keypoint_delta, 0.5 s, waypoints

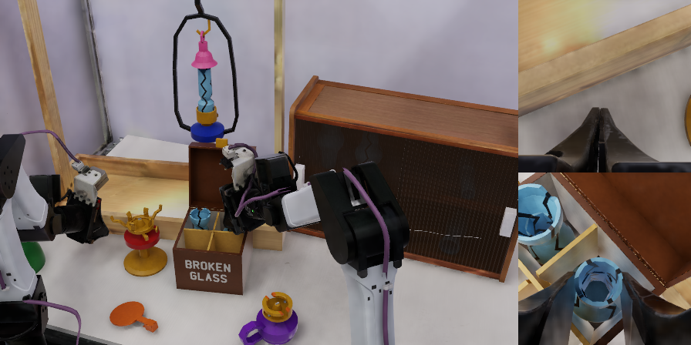R -56 762 978, -58 44 69, 76 -2 65, 33. L -349 843 1038, 47 47 75, 85 0 -53, 0. Camera 884, 0 55 83, 100 0 0

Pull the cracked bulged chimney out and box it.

R499498500489500491508499508 L502500504499499500498499500
